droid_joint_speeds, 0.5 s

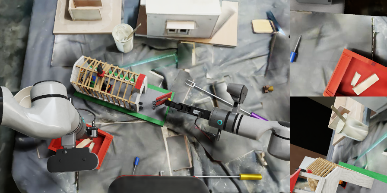R joints 28 73 -156 -83 -164 30 -77, 350 -66 76, 39 85 -35, 20 -45 -87, 7. L joints 82 51 -8 118 72 57 -84, 241 177 122, 2 5 -100, -7 100 5, 32. Camera 108 2 853, 32 1 -95, 0 -100 -1

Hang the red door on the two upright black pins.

[0.08, 0.07, -0.05, 0.01, 0.11, -0.06, -0.09, 1.00, 0.00, 0.00, 0.00, 0.00, 0.00, 0.00, 0.00, 0.50]
